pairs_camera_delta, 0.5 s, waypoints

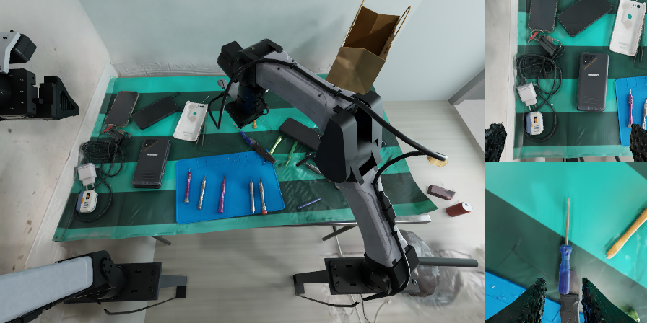R 3 -118 673, -10 35 93, 80 -52 29, 30. L -350 -92 395, 0 3 100, 100 -5 0, 93. Camera 609, 1 -48 -88

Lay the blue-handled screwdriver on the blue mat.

R: position x=+3 y=+4 z=+9 rotation rx=-1.0 ry=+0.3 rz=-0.4 grip=+1 | L: position x=+0 y=+0 z=+0 rotation rx=+0.1 ry=+0.0 rz=+0.0 grip=+1
